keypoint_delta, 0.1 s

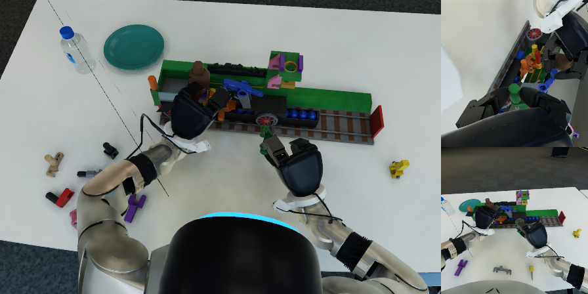R 99 596 291, -48 47 74, -39 -87 29, 14, tips -14 70 130, -14 92 128, -51 38 63. L 8 562 394, 63 28 73, 41 -91 -1, 12, tips 3 70 124, 4 89 130, 43 37 57. Camera 699, 0 90 44, 100 0 0

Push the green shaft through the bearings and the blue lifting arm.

R489507514465456504479479490t500500500i500500500 L500500500495512500505489500t500500500i500501500
